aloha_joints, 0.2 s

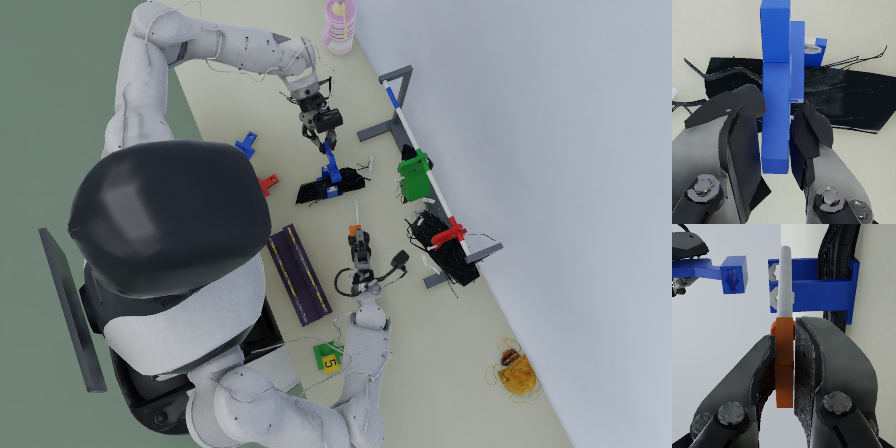R joints -40 -56 -7 -72 51 -36 16, 380 30 76, 33 94 -8, -1 -8 -100, 8. L joints 21 -21 -3 -85 67 -56 24, 383 255 173, 3 -78 -63, -100 0 -4, 11. Camera 193 -221 1330, 11 23 -97, 92 -40 1
[0.361, -0.366, -0.044, -1.479, 1.166, -0.984, 0.423, 0.09, -0.697, -0.970, -0.114, -1.256, 0.894, -0.625, 0.279, 0.07]

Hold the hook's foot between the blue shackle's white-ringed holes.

[0.331, -0.391, -0.004, -1.448, 1.218, -0.997, 0.475, 0.00, -0.697, -0.970, -0.114, -1.256, 0.894, -0.625, 0.279, 0.00]
